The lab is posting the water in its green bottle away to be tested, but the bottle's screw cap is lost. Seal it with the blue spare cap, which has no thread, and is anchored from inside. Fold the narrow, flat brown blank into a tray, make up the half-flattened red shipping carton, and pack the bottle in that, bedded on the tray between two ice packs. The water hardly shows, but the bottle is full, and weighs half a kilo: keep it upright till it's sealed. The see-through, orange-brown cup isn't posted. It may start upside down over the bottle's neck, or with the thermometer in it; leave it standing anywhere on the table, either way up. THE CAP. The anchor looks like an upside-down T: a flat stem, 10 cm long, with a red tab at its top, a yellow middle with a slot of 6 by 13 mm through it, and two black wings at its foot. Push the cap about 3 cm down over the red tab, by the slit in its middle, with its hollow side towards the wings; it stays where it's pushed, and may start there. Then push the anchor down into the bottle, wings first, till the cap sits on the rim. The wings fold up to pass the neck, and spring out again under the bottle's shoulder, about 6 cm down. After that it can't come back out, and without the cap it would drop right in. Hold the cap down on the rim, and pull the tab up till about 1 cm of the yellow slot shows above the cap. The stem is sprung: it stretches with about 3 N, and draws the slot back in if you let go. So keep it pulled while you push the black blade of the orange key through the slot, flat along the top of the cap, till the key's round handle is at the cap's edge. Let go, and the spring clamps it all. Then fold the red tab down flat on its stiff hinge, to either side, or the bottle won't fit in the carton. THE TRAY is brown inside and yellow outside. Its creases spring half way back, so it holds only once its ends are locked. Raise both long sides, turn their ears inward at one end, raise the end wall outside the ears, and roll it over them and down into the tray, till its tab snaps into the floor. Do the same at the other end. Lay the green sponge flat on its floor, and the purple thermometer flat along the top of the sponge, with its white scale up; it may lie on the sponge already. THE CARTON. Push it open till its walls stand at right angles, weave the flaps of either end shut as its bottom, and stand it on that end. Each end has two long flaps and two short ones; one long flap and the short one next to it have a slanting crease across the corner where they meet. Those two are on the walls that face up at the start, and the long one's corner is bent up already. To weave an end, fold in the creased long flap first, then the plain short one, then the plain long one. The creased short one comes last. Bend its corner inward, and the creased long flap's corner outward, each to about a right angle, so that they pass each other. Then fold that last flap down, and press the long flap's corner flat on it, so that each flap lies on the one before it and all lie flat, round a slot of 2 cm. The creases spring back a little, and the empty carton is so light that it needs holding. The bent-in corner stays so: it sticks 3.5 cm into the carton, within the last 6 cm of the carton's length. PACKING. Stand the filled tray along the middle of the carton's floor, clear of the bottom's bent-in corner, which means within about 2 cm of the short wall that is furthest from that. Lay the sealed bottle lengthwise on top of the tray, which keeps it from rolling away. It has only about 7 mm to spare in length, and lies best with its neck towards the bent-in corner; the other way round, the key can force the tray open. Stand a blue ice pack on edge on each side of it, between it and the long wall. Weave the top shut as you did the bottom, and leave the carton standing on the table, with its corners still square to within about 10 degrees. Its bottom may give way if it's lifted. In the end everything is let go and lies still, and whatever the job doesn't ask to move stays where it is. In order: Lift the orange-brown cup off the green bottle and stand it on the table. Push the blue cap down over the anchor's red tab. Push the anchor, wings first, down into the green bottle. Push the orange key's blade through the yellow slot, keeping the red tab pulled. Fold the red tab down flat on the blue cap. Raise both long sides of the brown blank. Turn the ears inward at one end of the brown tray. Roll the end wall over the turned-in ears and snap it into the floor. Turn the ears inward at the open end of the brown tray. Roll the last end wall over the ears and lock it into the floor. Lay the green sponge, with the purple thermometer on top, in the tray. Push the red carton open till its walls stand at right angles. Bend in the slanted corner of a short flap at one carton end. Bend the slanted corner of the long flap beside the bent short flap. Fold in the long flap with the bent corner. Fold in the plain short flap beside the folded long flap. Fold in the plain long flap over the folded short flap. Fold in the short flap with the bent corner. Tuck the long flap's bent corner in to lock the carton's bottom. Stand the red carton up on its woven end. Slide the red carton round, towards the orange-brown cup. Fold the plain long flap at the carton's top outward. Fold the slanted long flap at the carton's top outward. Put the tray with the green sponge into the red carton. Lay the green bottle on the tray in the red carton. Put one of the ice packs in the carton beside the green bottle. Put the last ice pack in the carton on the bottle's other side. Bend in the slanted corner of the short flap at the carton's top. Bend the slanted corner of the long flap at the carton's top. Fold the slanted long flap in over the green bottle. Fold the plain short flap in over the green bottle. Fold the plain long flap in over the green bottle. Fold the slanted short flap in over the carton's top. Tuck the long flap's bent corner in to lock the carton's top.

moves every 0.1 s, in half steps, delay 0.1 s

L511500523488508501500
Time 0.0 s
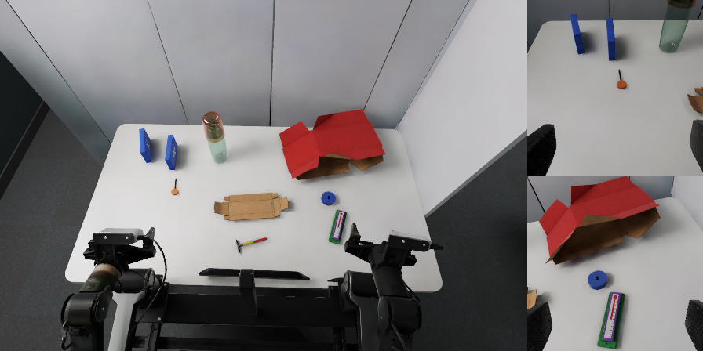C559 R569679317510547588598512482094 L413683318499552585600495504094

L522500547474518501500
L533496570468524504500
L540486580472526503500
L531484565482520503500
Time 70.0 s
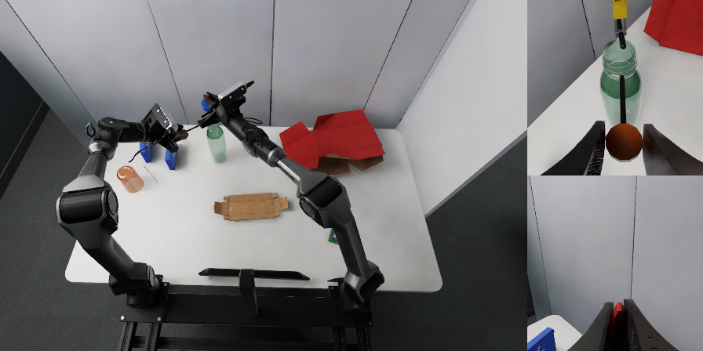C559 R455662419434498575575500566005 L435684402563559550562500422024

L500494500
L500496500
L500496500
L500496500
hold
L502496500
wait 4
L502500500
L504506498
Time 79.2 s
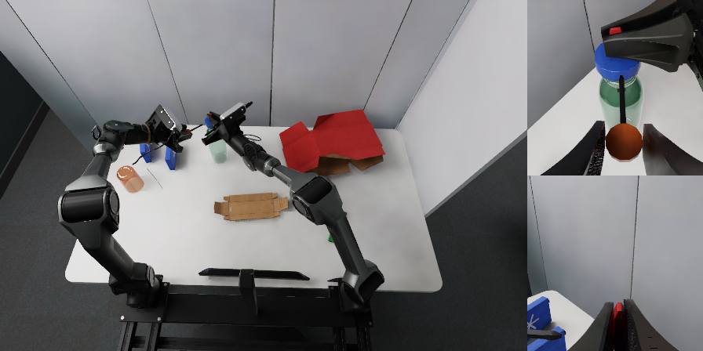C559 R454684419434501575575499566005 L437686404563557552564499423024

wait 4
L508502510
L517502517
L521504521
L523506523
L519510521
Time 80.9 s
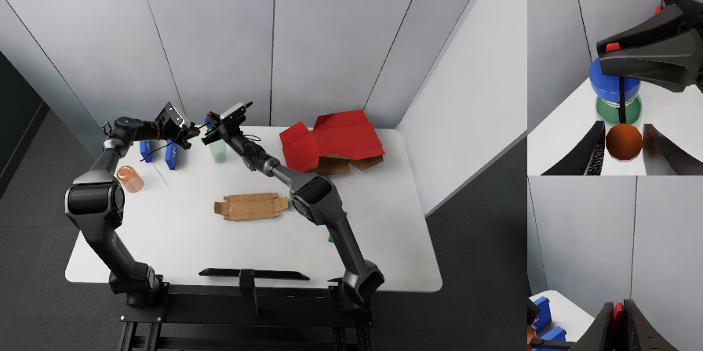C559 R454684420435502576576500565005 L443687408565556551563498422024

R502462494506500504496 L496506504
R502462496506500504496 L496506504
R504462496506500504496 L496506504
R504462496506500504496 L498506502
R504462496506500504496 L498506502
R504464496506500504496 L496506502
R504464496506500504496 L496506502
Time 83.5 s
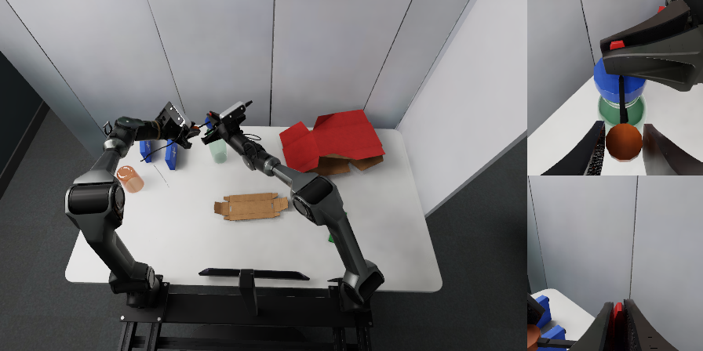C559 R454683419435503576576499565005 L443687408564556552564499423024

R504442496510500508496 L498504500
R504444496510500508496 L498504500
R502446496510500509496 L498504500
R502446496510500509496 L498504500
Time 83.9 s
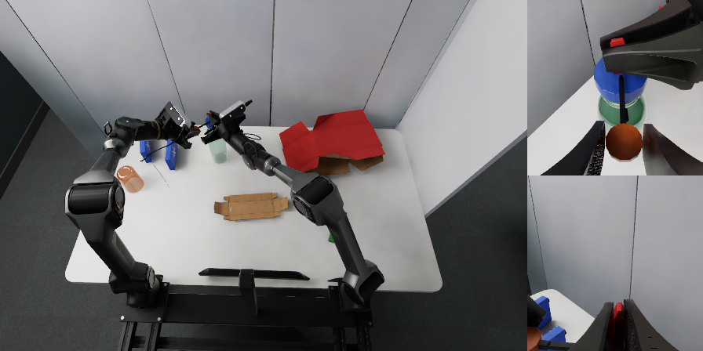C559 R454682419435503576576499565005 L443687408564556552564499423024

R504446496510500508496 L498504500
R504446498510500508496 L498504500
R504446498510500508496 L498504500
R502446496510500509496
R502446496510498509496
R502446496510498508496
R502446496508500510496
R500446494510500509496
R502446496510500509496
R504446496510500509496
R500500500500500500496 L500500500
hold
R500494500
R502494500
R502494500
R500484498506498504496
R500474498508498508496
R500476496508498508496
R500476496508498508496
R500476496508498506496
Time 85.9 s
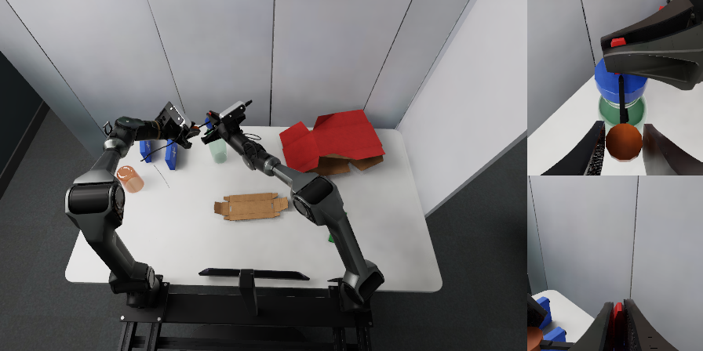C559 R454682419434502575575499566005 L443687408564556552564499423024

R500476496508498506496
R500478496506498506496
R500476498506498506496
R500476498506498506496
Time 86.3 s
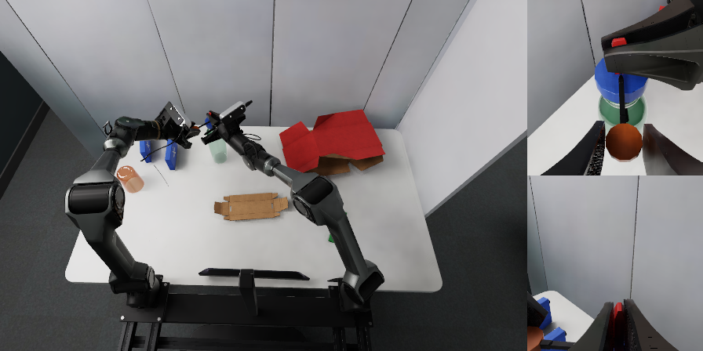C559 R454682419434502575575499566005 L443687408564557552564499423024

R500476498506498506496
R500476496506498506496
R500476498506500506496
R500476498508500504496
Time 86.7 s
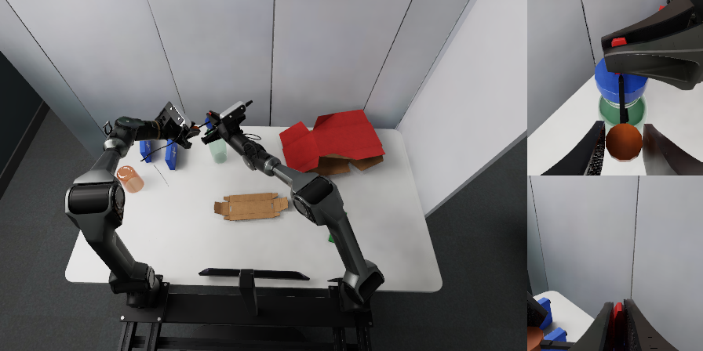C559 R454682419434502575575499566005 L443687408564557552564499423024

R500476498506498506496
R500476498506498506496
R500476496506500506496
R500474496506500506496
R500472498506500506496
R500470498506500506496
R502468498506500506496
R502466498506500506496
R502464498506500506496
R502462498506500506496
R502460498506500506496
R502462498506500506496
R502460498506500506496
R502462498506500506496
R502462498506500506496
R502460498506500506496
R502462498506500506496
R502462498506500506496
R502460498506500506496
R502460498506498506496
R502460498508500506496
R500460498506500508496
R500460496508500506496
R500460498508498506496
R502462498508500506496
R502462498506500508496
R500466496508500508496
R500472498508498510496
R502478498510500509496
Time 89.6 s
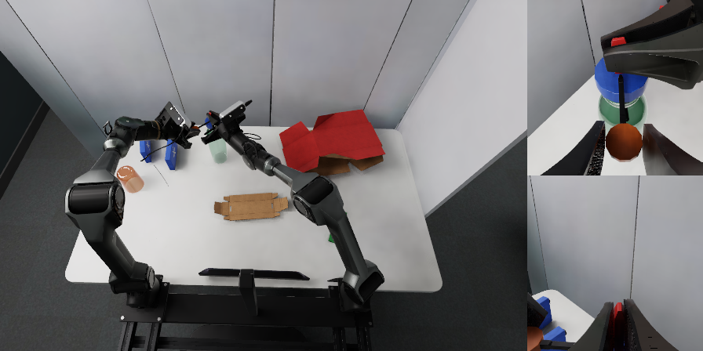C559 R454682419434502575575499566005 L443688408564557552564499423024

R500480498510500509496
R500480498508500508496
R500480498506500506496
R502482498506500506496
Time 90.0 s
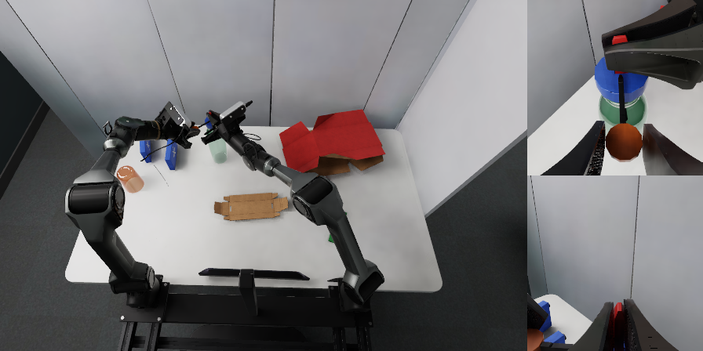C559 R454681419434500575575499566005 L443687409564557552564499423024

R502480498506500506496
R502480498506500506496
R502480498506500506496
R502480498504500506496
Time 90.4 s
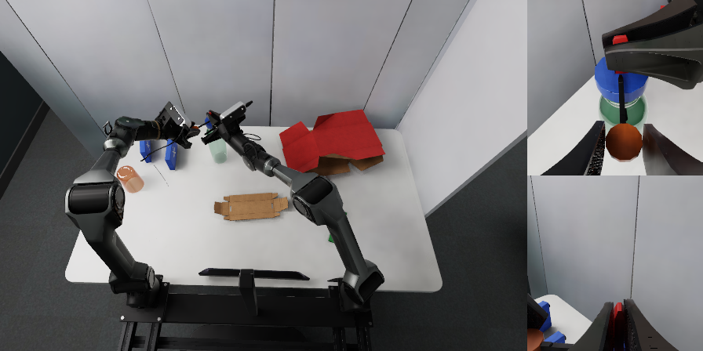C559 R454681419434499575575499566005 L443688409564557552564499423024

R500482498504500506496
R500482498504500506496
R502480498504500506496
R502482500506500504496
R502482500506500504496
R502482498504500506496
R500482498504500506496
R500480498506498506496
R502482498506500504496
R500480498504500506496
R500482498504498506496
R500482498504500506496
R500480498504500506496
R500480498506500504496
R500480498504500506496
R500482498504498506496
R502482498504500506496
R500480498504500506496
R500482498506500504496
R502480498506500506496
R502480498504500506496
R500482498504498506496
R500478498504500504496
R500476498
R500476498
R502476498
R502476500
R502476500
R500476498
R500476498
R502476498
R502476500
R502476500
R502476498
R500476498
R500476498
R502476498
R502476500
R502476500
R500476498
R500476498
R500476498
R502476500
R502476500
R502476498
R500476498
R500476498
R500476498
R502476500
R502476500
R502478500
R500476498
R500476498
R500478498
R502478500
R502476500
R502474500
R500474498
R500474498
R502474498504500504496
R502474500504500504496
R502474498504500504496
R500474498504500504496
R502474498504500504496
R502474498504500504496
R502474498504500504496
R502474498504500504496
R502474498504500504496
R502476498504500504496
R500478498504500504496
R500482500
R500486500
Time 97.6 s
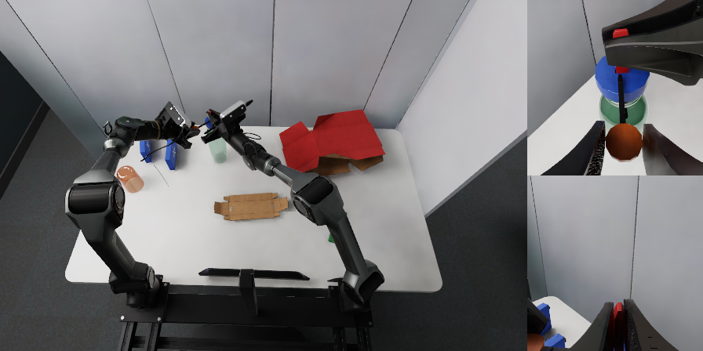C559 R454680419434499575575499566005 L443688409564557552564499423024

R502486500
R500488500
R500488500
R500484500
R500482500504500504496
R500480500504500504496
R500478500504500504496
R502476500506500506496
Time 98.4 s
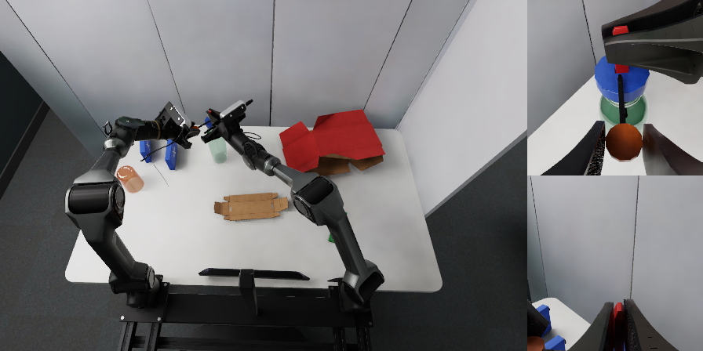C559 R454680419434498575575499566005 L443688409563557552564499423024

R502474500506500506496
R500476498506500506496
R500476498506500506496
R500476498506500506496
R502476500506500506496
R502476500506500504496
R502478500506500504496
R500478498506500504496
R500478498506500504496
R500478498506500504496
R500478500504500504496
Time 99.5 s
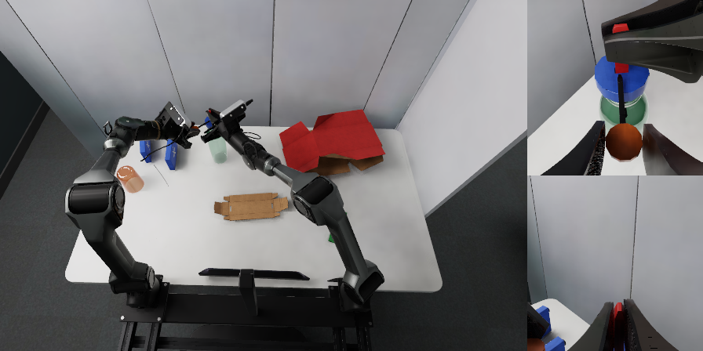C559 R454679419434498575575499566005 L443688409563557553564499423024

R500478500504500504496
R502480500504500504496
R502478500504500504496
R500480498504500504496
R500480498504500504496
R500476500
R502474500
R500474500
R500474500
R500474498
R502476498
R502476500
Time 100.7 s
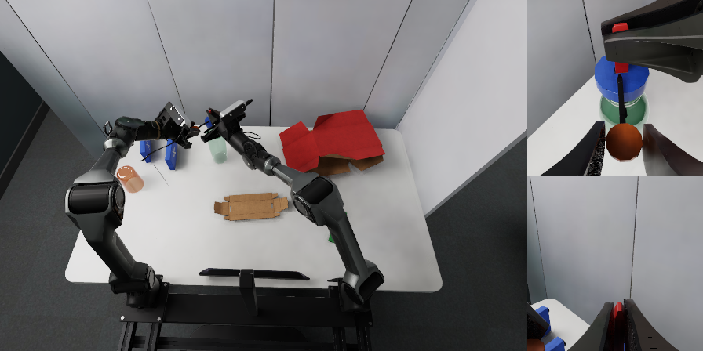C559 R454679419434498576576499565005 L443688409563557553564499423024

R502476500
R500472498
R500470498
R500468498504500504496
R502464498504500504496
R502462498506500506496
R502462500506500506496
R502462500506500506496
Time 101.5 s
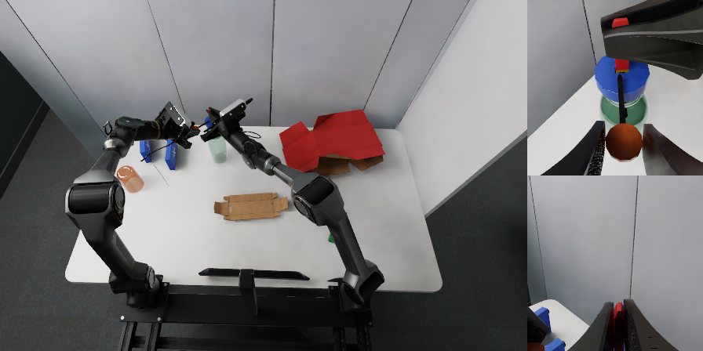C559 R454678419435498576576499565005 L443688409563557553564499423024

R502460498506500506496
R502462498506500506496
R502462498506500506496
R502464498506500506496
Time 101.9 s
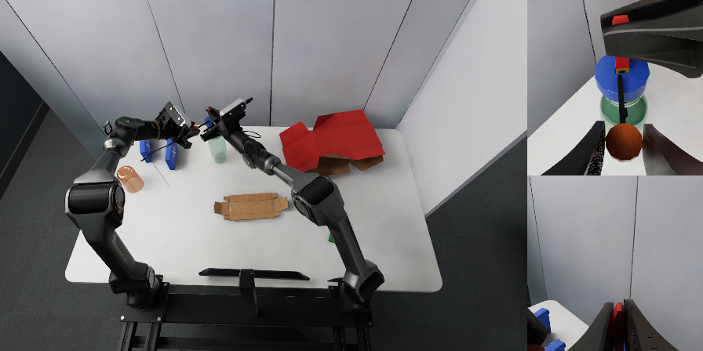C559 R454678419435498576576499565005 L443688409563557553564499423024

R502464498506500506496
R502464498506500506496
R502464498506500506496
R502464498506500506496
R500468498506500506496
R500474500504500504496
R500482500
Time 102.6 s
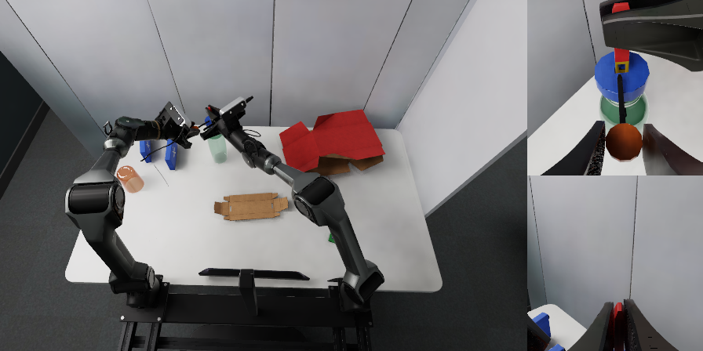C559 R454675419435497576576499565005 L443688409563557553564499423024

R502486500
R500488500
R500488500
R500488498
R500488498
R500490498
R500488498
R502488500
R502488500
R500490500
R500488498
R500492500 L500494500
R500494502500500500496 L498488500
R500494502 L500488500
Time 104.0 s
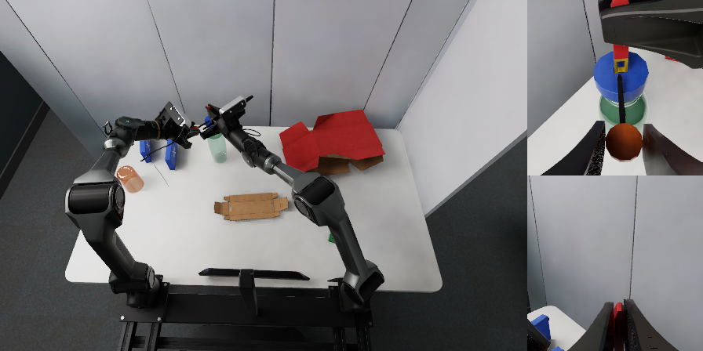C559 R454675419435496576576499565005 L443688409563557553564499423024

R500494500 L502488500
R500494500 L504488498
R500494500 L504488498
R500494500 L502490498
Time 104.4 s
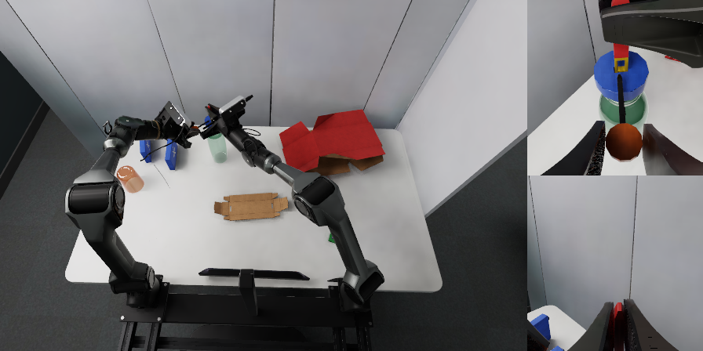C559 R454675419435497576576499565005 L443688409563557552565499424024

R500494498 L502488498
R500494498 L502488498
R500494498 L502488498
R500494500 L502488498
R500494500 L502490498
R500496500 L502490498
R500496500 L502490500
R500494498 L502490500
R500494498 L502490500
R500496500 L502490500
R500496500 L502490500
R500496500 L502490500
R500496498 L502492500
R500496498 L500492500
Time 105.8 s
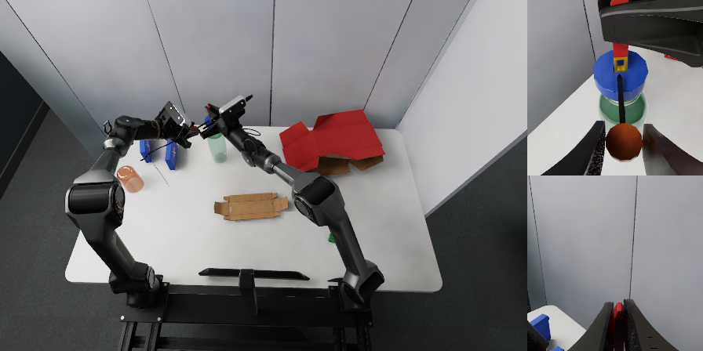C559 R454675419435497576576499565005 L443688408563558552564499423024

R500496500 L500492500
R500496500 L502492500
R500496500 L502492500
R500496500 L502488500
R500496500 L504484502
R500496500 L504484502
L504484502
L504488500
L504488500
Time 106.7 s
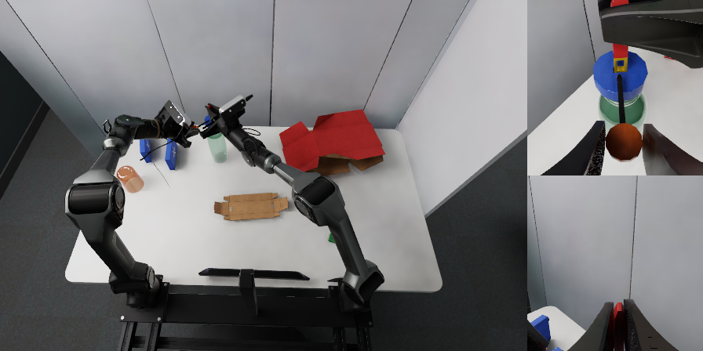C559 R454674419435497576576499565005 L442687408563558552564499424024

L504488500
L504490500
L504490500
L504490502
L504490500
L504490500
L504490502
L504490502
L504490502
L504490500
L504490500
L502492500
L502492502
L502494502
L502494502
L502494500
L502494500
L502494502
L502494502
L502494500
L502494500
L502494502
L506492504
L510492506
L512492507
L510496508
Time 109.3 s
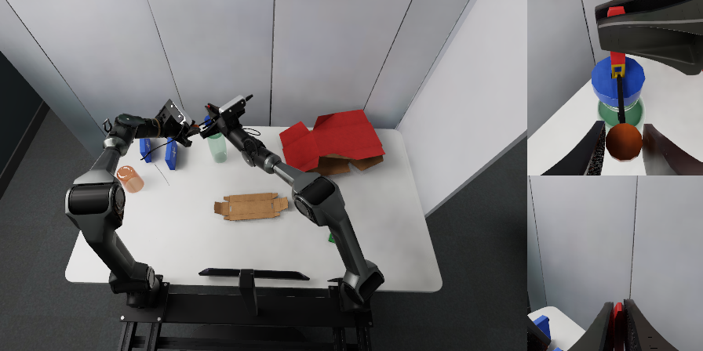C559 R454674419435496576576499565005 L444686409563557552564499423024

L509498512
L509500512
L515500515496496494490
L517504517492498490490
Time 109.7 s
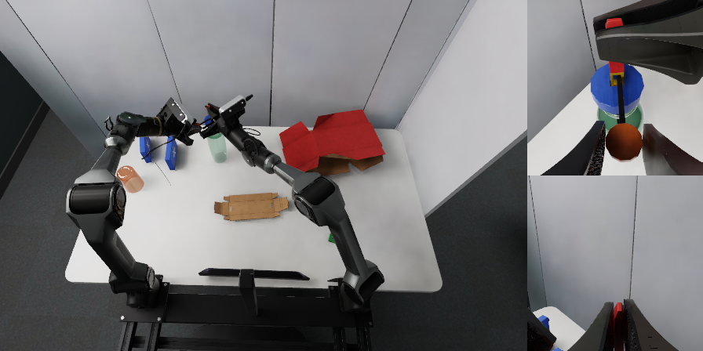C559 R454674419435496576576499565005 L445684409563557552564499423024

L517504517490498491490
L517504513485500489490
L517504513483500487490
L517504513483500487490
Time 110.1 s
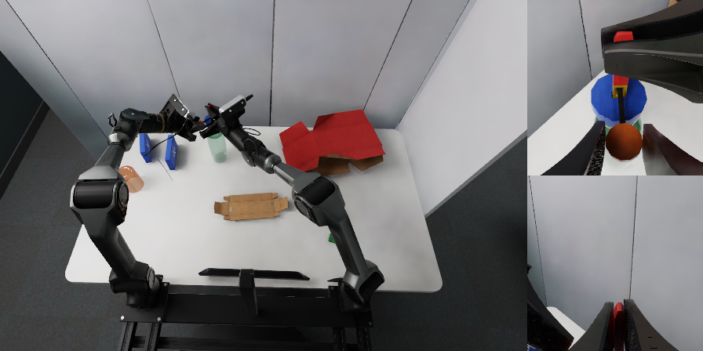C559 R454674419435496576576499565005 L447684412566557550565492424024

L512506509485500489490
L508506506490500492490
L504506504496500496490
L502506504
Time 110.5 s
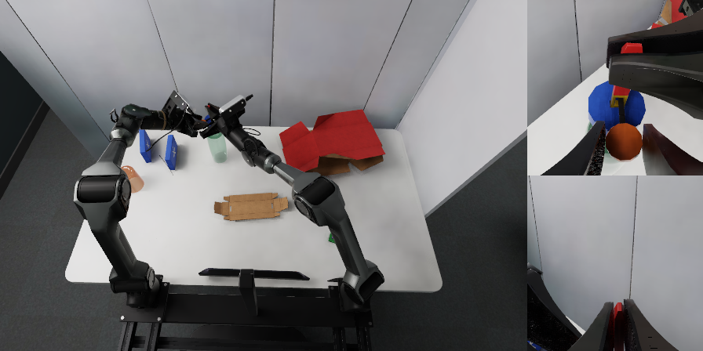C559 R454674419435496576576499565005 L449684413569556546564483425024

L502506502
L502506502
L502506502
L502506502
L502506502
L502506502
L502504502
L502504502
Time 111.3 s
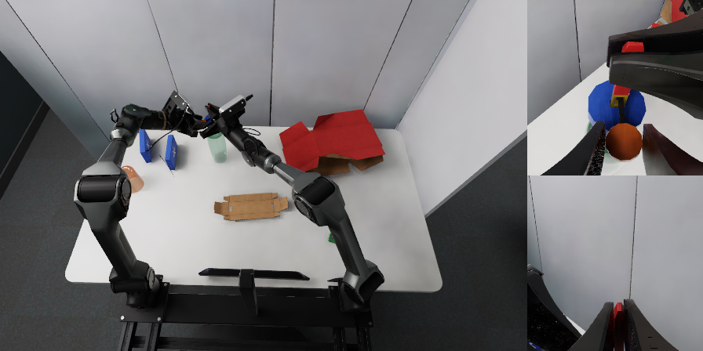C559 R454674419435496576576499565005 L449685413569556546564483425024

hold
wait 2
R500506500496498496496 L500506502
R498512502492498492496 L500512502
R498512502492498494496 L500512500
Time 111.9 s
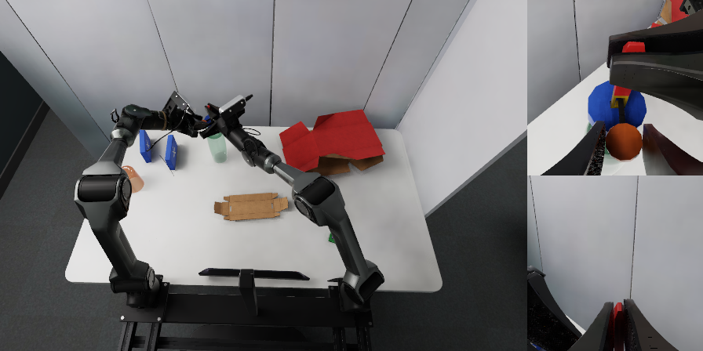C559 R454674419434497575575499566005 L449685413569556545564483425024

R502510504494500496496 L500508500
R504508504 L500504500
R504508504
R504508504
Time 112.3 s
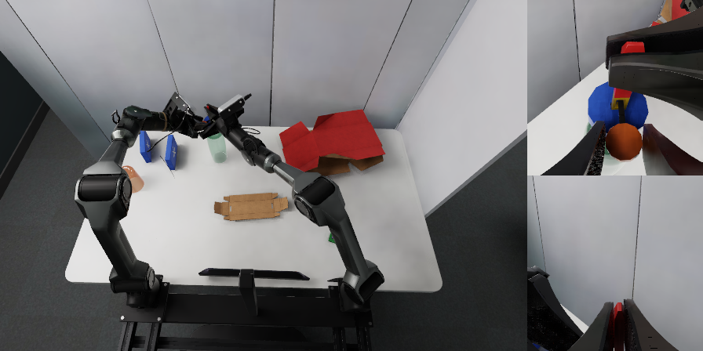C559 R453675419434499575575499566005 L449686413569556546564482425024

R504508504
R504508504
R504508504
R504508504
R504506504
R504506504
R504506504
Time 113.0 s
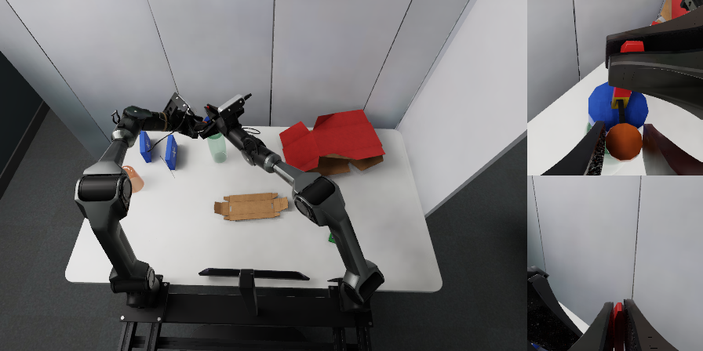C559 R453675419434500575575499566005 L449686413569556545564482425024

R502508502
R502508502
R502508502
R502510502
R502510502
R502510502
R502512502
R502512502
R502512502
R502514502
R502514502
R502514502
R502514502
R502514502
R502514502
R500512502
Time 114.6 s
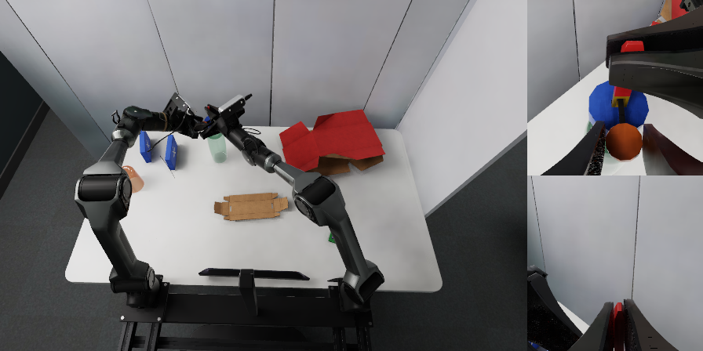C559 R453675419434500575575499566005 L449687413569556545564482425024

R500510502
R500510502
R500510502
R500510502
R500510502
R500508502
R498508500
R498508500
R498506500
R498506500
R498506500
R498506500
R498506500
R498506500
hold
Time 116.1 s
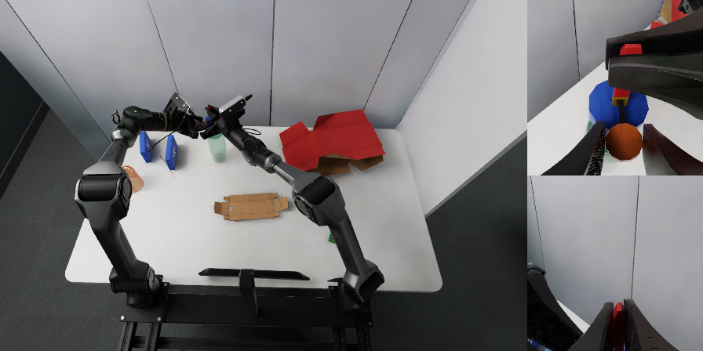C559 R454676419434500575575499566005 L449687413569556545564482425024

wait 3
R504504502490500508496
R506510506479500521496
R510512509472500531496
R512516509468500536496
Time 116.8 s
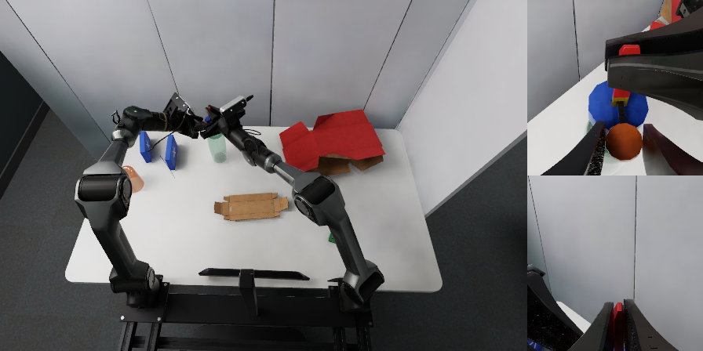C559 R454676420434500575575507566005 L449687413569556545564482425024

R513516511466498536496
R512516509466498534496
R510518509466498534496
R510518509468500534496
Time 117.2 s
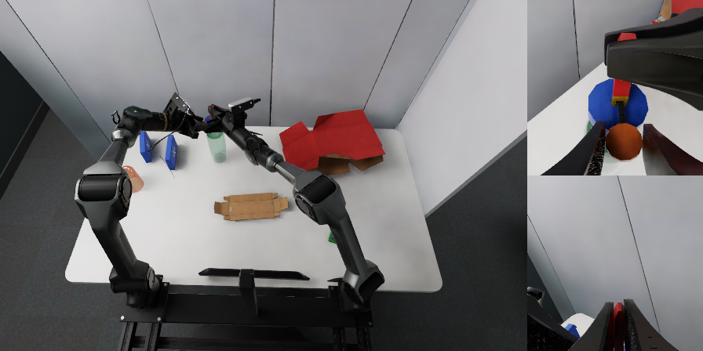C559 R456677422434500576571534562005 L449687413569556545564482425024

R510518509468500534496
R508520508468498534496
R508520508466498534496
R508522508466498534496
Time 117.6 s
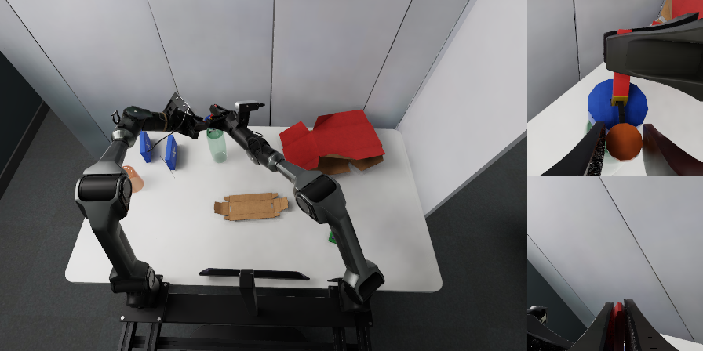C559 R457678423435500576563556554005 L449687413569556545564482425024

R508522506466498534496
R508522506466498534496
R506524506468498534496
R506524506468500534496
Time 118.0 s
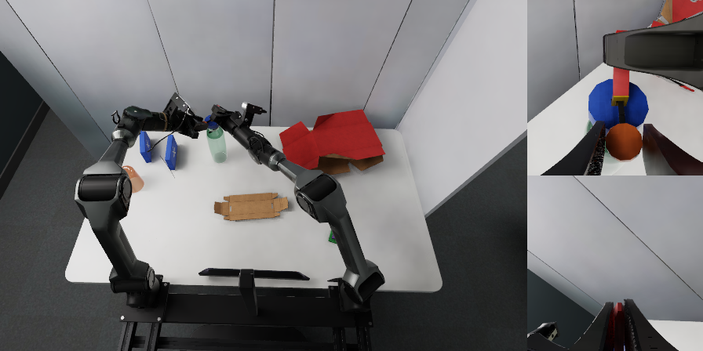C559 R459679424435501576549576542005 L449687413569556545564482425024

R506524504468500534496
R504524504466498534496
R504526502464498536496
R504526502464498536496
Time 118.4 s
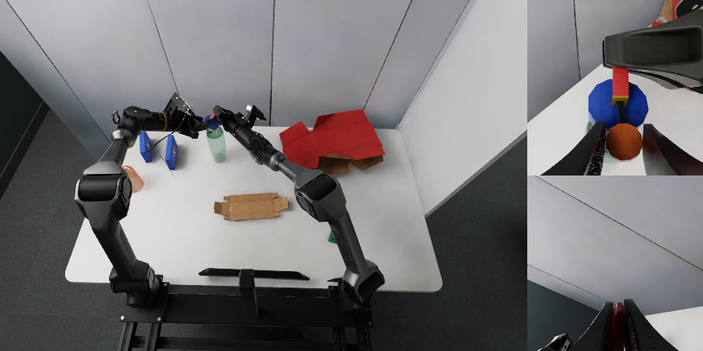C559 R460681425435501576534590528005 L449687413569556546564482425024

R504526502466498534496
R502524502468498534496
R502526500468498534496
R502524500468500534496
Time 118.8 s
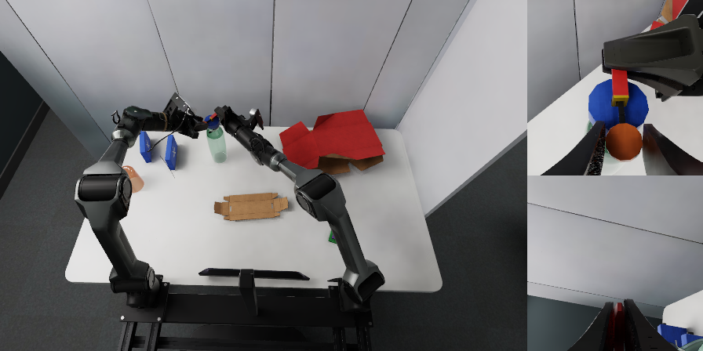C559 R460684426435501576515598511005 L449687413569556546564482425024

R500520500477500523496
R500516500487500513496
R500514498492500504496
R500512498494500502496
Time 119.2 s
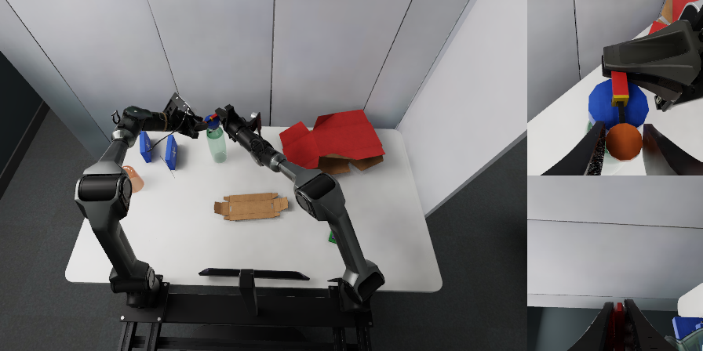C559 R461685426435501576504600501005 L449687413569556546564482425024

R500512498494500502496
R500512498494500502496
R500512498494500502496
R500512498494500502496
R500512498
R500512498
R500512498
R500510498
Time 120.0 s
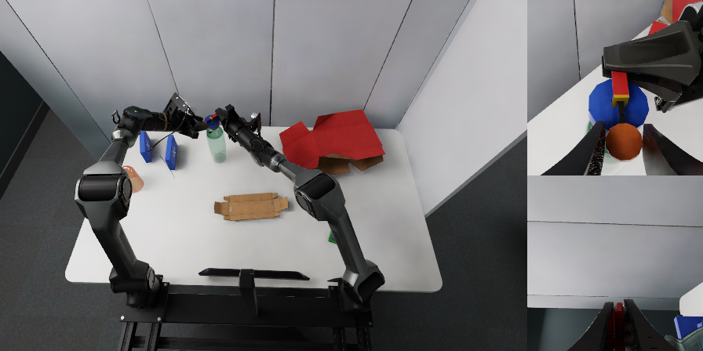C559 R461685426435501576502600500005 L449687413569556546564482425024

R498510498
R498510498
R498510498
R498510498
R498510498
R498510498
R500510500
R500510500
R500508500
R500514502498500498540 L500500500498500500533
R500518502500502500540 L500500500500500500533
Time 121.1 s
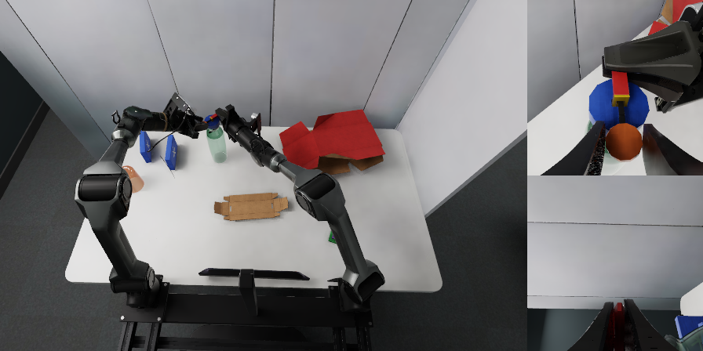C559 R461685426435501576501600500010 L449687413569556546564482425027

R517518481500502498540 L500500500500500500526
R534518460502500498535 L500500500500500500506
R544510448504500496521 L485488489
R540488450506500498508 L473478481
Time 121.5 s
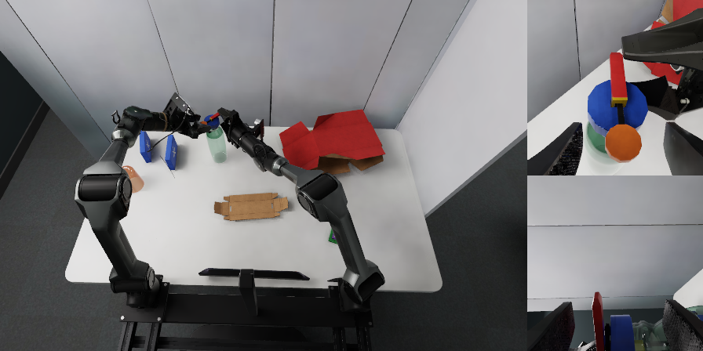C559 R464690422436504577501600496065 L449687413569556546564482425056

R534480460508500500500 L467474476
R521480477508500500500 L473482479
R511484489508500498500 L477488479
R506488498506500498500 L479492479
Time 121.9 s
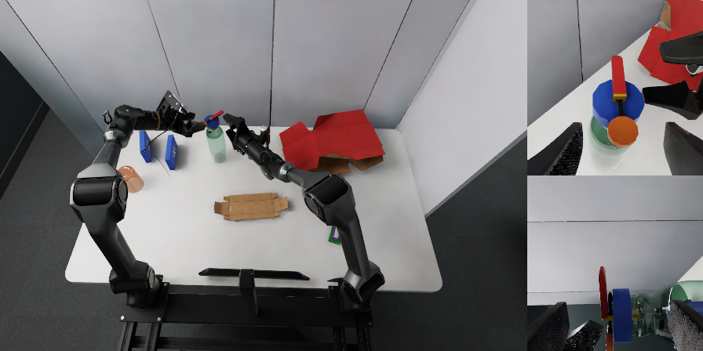C559 R469689415436503577500600497069 L446682411569555547564483425056

R506490500506500498500 L479492479
R504490502506500498500 L479492481
R504490502 L481494483
R504490502 L481496483
